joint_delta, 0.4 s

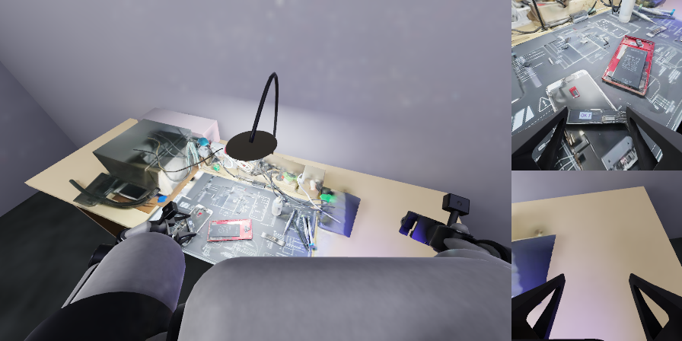R joints 47 21 56 -149 62 65 19, 313 -433 133, 61 -34 -71, -49 -87 -1, 89. L joints 37 48 25 -106 16 -9 -69, 376 297 21, 40 -75 -53, -88 -48 1, 80. Torso joints 654. Base. Camera 63 61 633, 69 0 -72, 0 -100 1

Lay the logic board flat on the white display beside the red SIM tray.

R500500500500500500500499 L492502498524504479488489 B500500500
